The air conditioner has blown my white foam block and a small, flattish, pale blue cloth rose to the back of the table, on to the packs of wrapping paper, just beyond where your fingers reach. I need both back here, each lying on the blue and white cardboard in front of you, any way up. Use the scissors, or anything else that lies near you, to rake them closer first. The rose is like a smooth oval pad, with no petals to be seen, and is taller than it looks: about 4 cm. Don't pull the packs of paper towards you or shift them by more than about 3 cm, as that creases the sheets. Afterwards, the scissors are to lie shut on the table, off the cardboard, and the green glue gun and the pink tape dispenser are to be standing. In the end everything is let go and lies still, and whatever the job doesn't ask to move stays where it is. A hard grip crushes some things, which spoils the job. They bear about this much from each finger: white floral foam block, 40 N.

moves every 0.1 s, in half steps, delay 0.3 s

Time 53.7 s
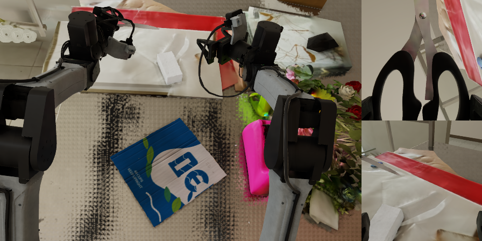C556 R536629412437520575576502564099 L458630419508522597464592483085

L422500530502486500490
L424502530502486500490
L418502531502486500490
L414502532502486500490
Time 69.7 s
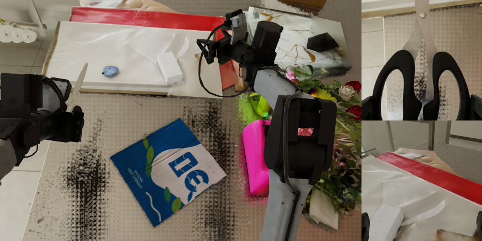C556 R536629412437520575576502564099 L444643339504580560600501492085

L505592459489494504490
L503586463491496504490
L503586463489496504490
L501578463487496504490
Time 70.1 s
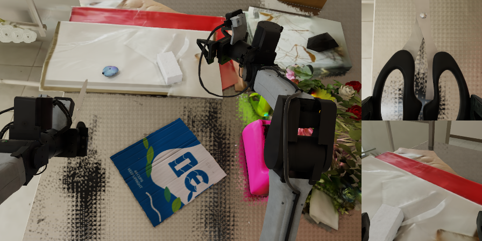C556 R536629412437520575576502564099 L445654335504580560600498497085

L500576467487496504490
L499572472487498506490
L499572470485498507490
L499568470485498505490
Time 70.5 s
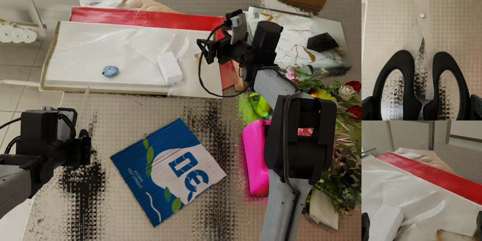C556 R536629412437520575576502564099 L446660333504579561600497498085

L497560472485498505490
L497558472485498505490
L497560474487498504490
L497562472487498504490
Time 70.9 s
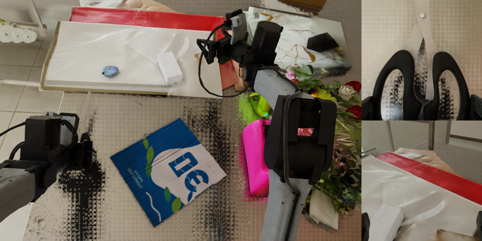C556 R536629412437520575576502564099 L446664332504579561600497498085

L499558470485498505490
L499552470485498505490
L497546474487498504490
L497544474487498506490
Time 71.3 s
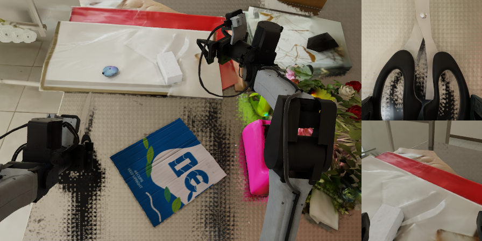C556 R536629412437521575576502564099 L446667332504579561600497498085

L497544472487498506490
L497542472487498504515
L498536476489498504515
L498518488494498503513
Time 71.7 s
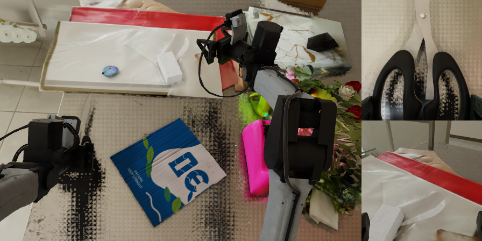C556 R536629412437521575576502564099 L446668332503580560600497498085

L499512492
L499508494
L499504496
hold
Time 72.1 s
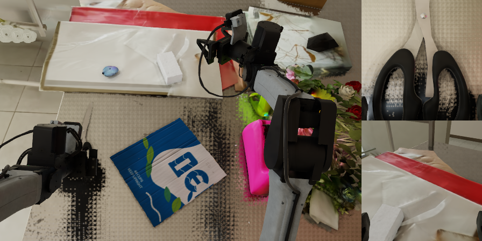C556 R536629412437521575576502564099 L446672330501582557600499499098

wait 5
R495504497498502498500 L502482500
R489510496495504497500 L502464500
R478518492491508494500 L502432512
R469524487486512492500 L502402532508502501500
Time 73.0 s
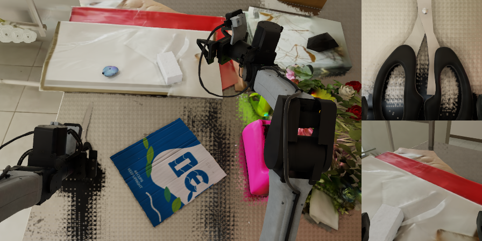C556 R536629412437521575576502564099 L445673329501583556600500499098

R467520486486512490500 L505384564518502499500
R471504487490514490500 L506382578520502498500
R482486489494514491500 L506404568516502499500
R486480490496514491500 L510422576516504499500
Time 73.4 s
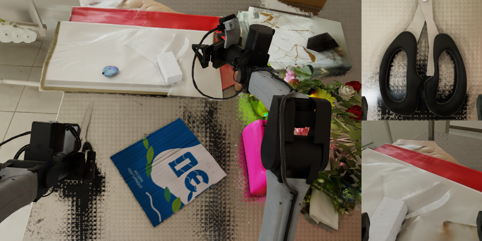C556 R532636411439528574578506562099 L445668326501586550600500500098

R484480489496514489500 L513440585514504499500
R482484489496512491500 L516452587512504500500
R479486487494512491500 L518464590514506499500
R481488487494512491500 L517468594516506499500
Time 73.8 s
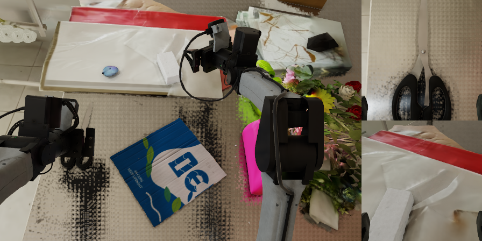C556 R528640410444536575582507557099 L446655337501583556600499499098

R484486489494512491500 L518474598516506499500
R482484489494512491500 L518474600516506499500
R482484489494514491500 L521474604518506499500
R480478491497514492500 L520474602518506499500
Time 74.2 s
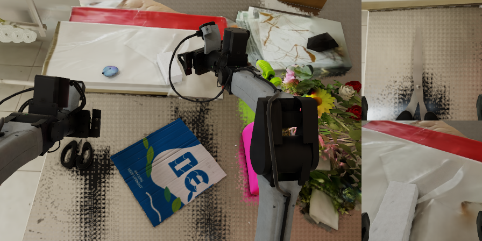C556 R523644408450544574584506554099 L448654350502580560600499498098

R481474493497514492500 L522474602518508499500
R481472495497514494500 L522474602518508499500
R482468499497514494500 L522474602518508499500
R480464502499516494500 L522476602516508499500
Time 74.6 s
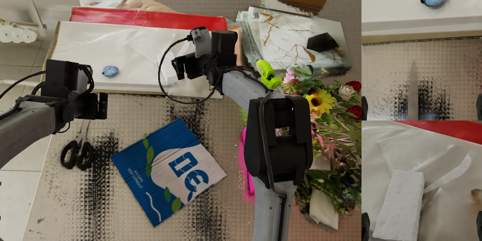C556 R519649405455553572587505550099 L451654364503576565600499496098

R480464504499516496500 L522476598516510499500
R482470503499514496500 L520476590516510499500
R489470506502512498500 L518476566514508499500
R492472510504510497500 L519476558512508500500
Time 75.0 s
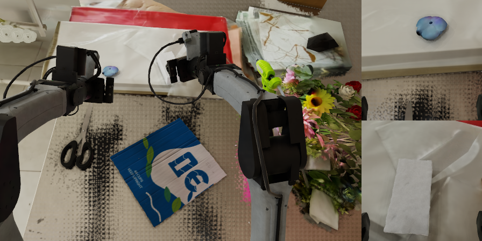C556 R515651403462560570589504545099 L453654379504572569600499495098

R493478507502510498500 L518476554512508500500
R491482506500510498500 L516476554512508500500
R489486506500508498500 L514478546510508500500
R491488506500508500500 L516478542510508500500
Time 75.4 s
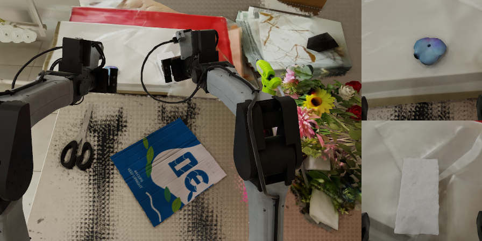C556 R513651402466563570591503542099 L454654388505569572600499494098

R493490507500506500500 L514476534510508498500
R495496507500506500500 L514478532508508499500
R493496507500506500500 L514478534508508499500
R493500505 L515478536508508501500
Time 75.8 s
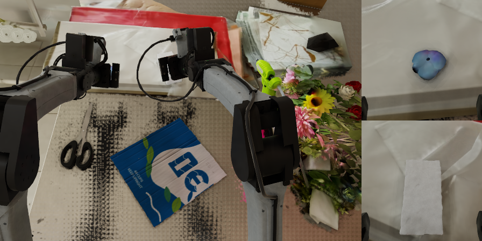C556 R511650402468564570592502540099 L455654392505568573600499494098

R491502504498506498500 L514480534508508501500
R493502505 L513482526506508499500
R495502507 L512482520506508499500
R497504509 L511480518506506499500
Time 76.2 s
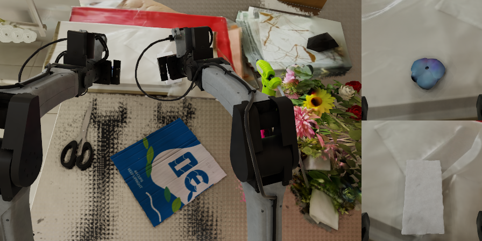C556 R511649401469565570592502539099 L455654395506567574600499493098

R499506506 L509480517506506499500
R497506507 L509480517506506499500
R497506507 L511480516506506499500
R499506504 L508484513504506499500
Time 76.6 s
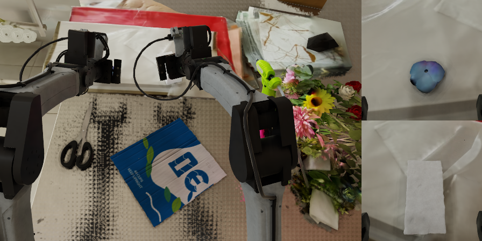C556 R510649401470565570592501538099 L456654396506566575600499493098

R498504502 L505492507
L505500503
hold
hold
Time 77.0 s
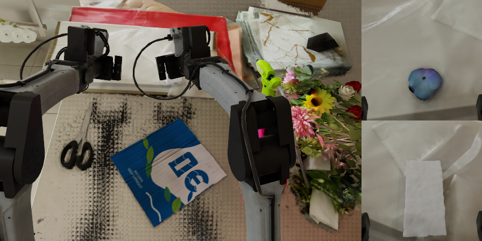C556 R510650402471565570593501537099 L456651398508564576600499491098

hold
hold
hold
R497510509 L499510508500500500495
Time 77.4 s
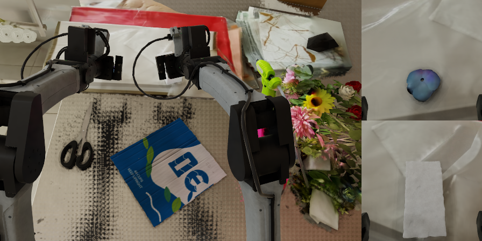C556 R510650402471565570593501536099 L457652399509565576599499490098

R493520519 L499522516500500500495
R490536532500500500495 L499538529500500502494
R489548539498500500495 L498550535500500500494
R488552537498500500494 L498550535502498500494
R490550532500500500494 L498546533502498500494
R492542524500500500494 L496538525502498500494
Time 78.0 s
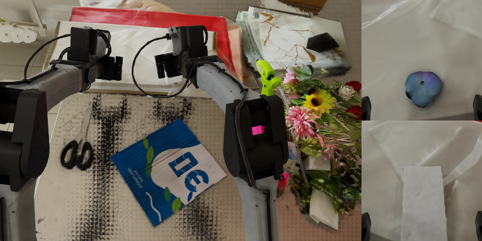C556 R509653406471565571593501536096 L457656401509565575599499489091

R493536519502500500494 L496532521504498499494
R495526515502500502495 L495526515504498499494
R496520513 L494522513
R497508509 L494514509
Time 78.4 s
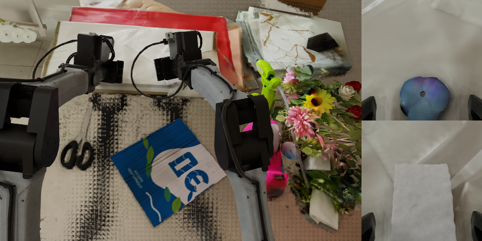C556 R507663411472566569593502536087 L458665406509566575599499489082

R499498506 L495504507
R499494506504500501495 L495496505504498499495
R499492506504500501495 L493494505504498499495
R499494504504500501494 L493496505502498500494
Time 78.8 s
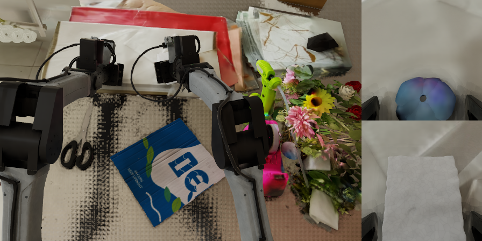C556 R507667412472566569593502536084 L458669407509566575599499489077

R499494504502500502494 L495496505502498500494
R500498502502500500494 L494496503502498500494
R500498500500500500494 L494500501502498500494
R500500500500500500494 L494502501500498500494
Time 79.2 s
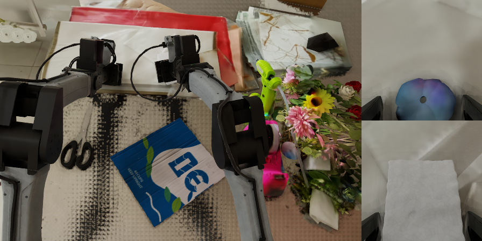C556 R507666413472565570593502536076 L458669407509565575599499489069

R500500500500500500494 L498504498498500500494
R500498500500500500494 L497506496498500500494
R500500500500500500494 L497504496498500500494
R500500500500500500494 L499504496498500500494
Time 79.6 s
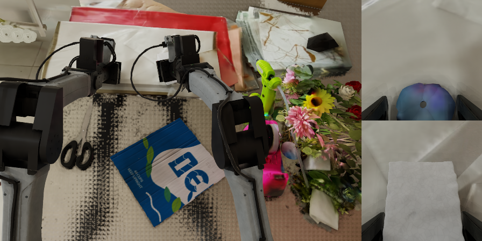C556 R507666413471565570593502536067 L458668408509564576599499489060

R500500500500500500494 L500504498498500500494
R500500500500500500494 L500504498498500500494
R500500500500500500494 L500504498498500500494
R500500500500500500494 L500502498500500500494
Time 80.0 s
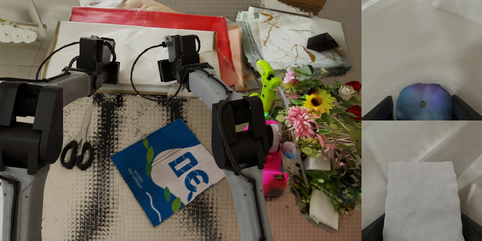C556 R507666413471565570593502536059 L458668408509564576599499489051

R500500500500500500494 L500502500500500500494
R500500500500500500494 L500502500500500500494
R500500500500500500494 L500502500500500500494
R500500500500500500495 L500502500500500500494
